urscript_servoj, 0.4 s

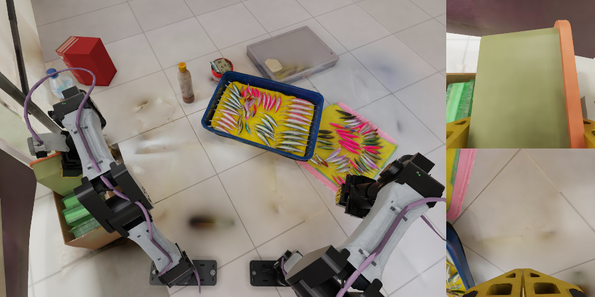R joints -47 79 74 -83 -16 59, 185 -285 199, 22 16 -96, -94 29 -17, 0. L joints 34 117 111 -79 -51 -83, 266 480 225, -38 68 -63, 87 49 0, 56. Camera -4 33 854, 46 0 -89, 1 -100 0
servoj([-0.8251, 1.3704, 1.2906, -1.4545, -0.2716, 1.0249]) # right
rq_move(255) # right
servoj([0.5883, 2.0344, 1.9335, -1.3774, -0.8815, -1.4501]) # left
rq_move(104) # left

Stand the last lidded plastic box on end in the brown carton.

servoj([0.5936, 2.0449, 1.8792, -1.3114, -0.8629, -1.4428]) # left
rq_move(159) # left
